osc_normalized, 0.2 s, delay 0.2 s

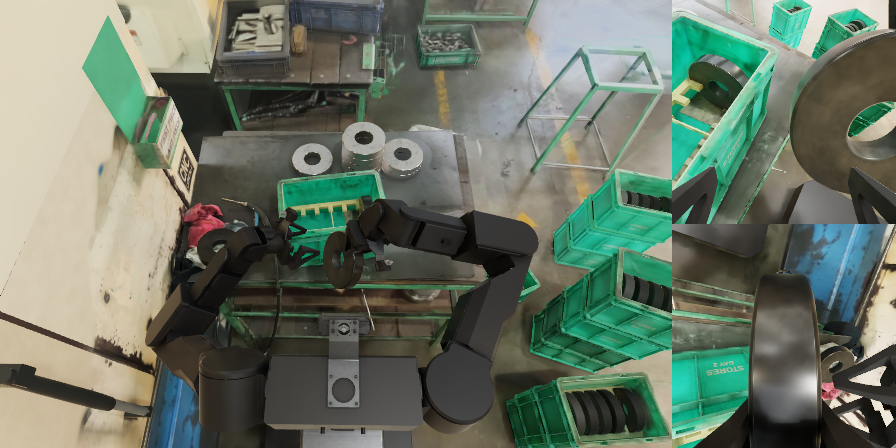R 345 -23 340, -12 45 -88, -28 84 47, 31. L 388 88 303, 31 -81 -50, -87 -46 21, 84. Camera -116 11 1245, 51 1 -86, 1 -100 0

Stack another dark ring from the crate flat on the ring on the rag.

[0.004, 0.006, 0.002, -0.005, 0.001, 0.000, 1.00, -0.030, -0.013, 0.000, -0.014, 0.025, 0.017, -0.69]
